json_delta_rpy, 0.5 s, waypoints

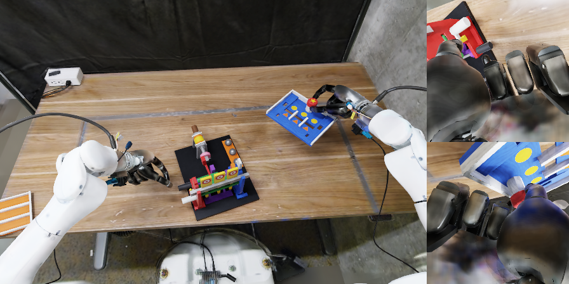R 596 -348 206, 34 62 -71, -87 49 1, 31, tips -18 -146 239, -18 -186 240, 3 -143 142, 23 -147 143, 40 -148 124. L 397 139 131, -43 -54 -72, 74 25 -63, 39, tips -46 142 233, -45 191 233, -19 151 138, 1 153 133, 18 163 120. Camera 34 36 875, 55 -5 -83, -10 -100 0

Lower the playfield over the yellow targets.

{"right": {"position": {"x": -32.8, "y": 68.5, "z": 38.2}, "rotation": {"roll": -0.2, "pitch": -0.1, "yaw": 13.1}, "grip": 0.00, "thumb": {"thumb_x": -0.1, "thumb_y": 0.2, "thumb_z": 0.1}, "middle": {"middle_x": -0.1, "middle_y": -0.1, "middle_z": -0.1}, "ring": {"ring_x": 0.0, "ring_y": 0.1, "ring_z": 0.1}}, "left": {"position": {"x": 49.9, "y": 44.3, "z": 58.4}, "rotation": {"roll": 5.9, "pitch": -4.6, "yaw": -4.4}, "grip": 0.44, "thumb": {"thumb_x": 0.2, "thumb_y": 0.4, "thumb_z": -0.1}, "index": {"index_x": 0.2, "index_y": -0.5, "index_z": -0.1}, "middle": {"middle_x": 0.1, "middle_y": -0.1, "middle_z": 0.1}}}
